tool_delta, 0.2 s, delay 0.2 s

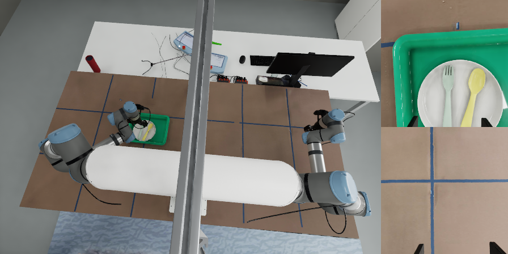R 893 1402 551, 6 100 3, 100 -6 -7, 87. L -383 1505 640, 0 100 0, 98 0 -20, 88. Camera 1610, 1 92 39, 100 -1 0

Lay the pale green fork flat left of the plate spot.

L500501500500500500496
